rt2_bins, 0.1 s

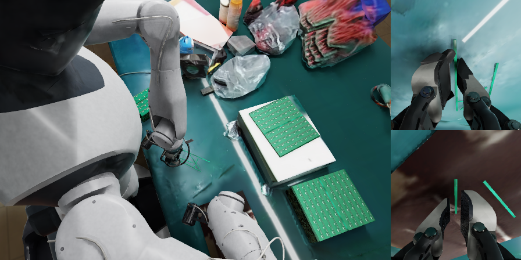R 235 -275 20, 0 0 -100, 75 67 0, 11. L 212 27 12, 1 0 -100, 83 55 0, 2. Camera 105 -336 968, 22 40 -89, 88 -48 0

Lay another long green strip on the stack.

0 128 128 136 128 128 128 233 128 128 134 128 128 128 255
